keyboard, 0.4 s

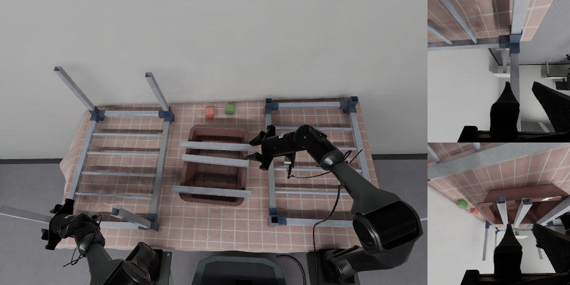R 55 772 326, -64 74 19, -24 3 -97, 45. L -584 770 108, -85 51 16, -19 0 -98, 49. Camera 941, -8 90 42, 100 9 0

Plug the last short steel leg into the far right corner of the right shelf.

R> a15 f8 s7 k1 q2 l1 x1
